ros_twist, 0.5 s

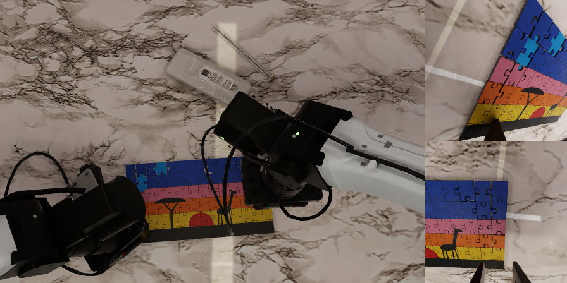R 193 -99 47, 0 7 -100, 10 -99 -7, 27. L 144 87 17, 20 -44 -88, 52 -71 47, 0. Camera -2 -4 859, 32 -1 -95, 2 -100 2

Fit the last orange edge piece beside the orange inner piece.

right_twist: {linear: {x: 0.056, y: -0.071, z: 0.077}, angular: {x: -0.05, y: -0.01, z: 0.08}}
right_gripper: {position: 0.060}
left_twist: {linear: {x: 0.003, y: -0.006, z: 0.054}, angular: {x: -0.04, y: -0.02, z: -0.01}}
left_gripper: {position: 0.000}
